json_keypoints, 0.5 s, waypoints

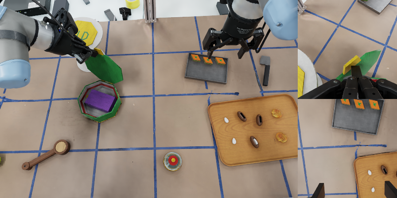R 539 -230 296, -4 3 -100, -3 -100 -3, 87. L 616 203 242, 27 -52 -81, -89 -46 0, 1. Camera 180 -19 796, 41 4 -91, -2 -100 -5
{"right": {"points": [543.4, -234.1, 415.8, 540.1, -176.6, 297.7, 537.4, -283.8, 294.3]}, "left": {"points": [583.8, 265.0, 339.7, 607.3, 198.3, 242.2, 625.7, 207.9, 242.3]}}

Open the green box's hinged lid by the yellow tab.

{"left": {"points": [591.1, 260.1, 339.7, 613.8, 194.8, 241.1, 632.0, 204.3, 241.1]}}
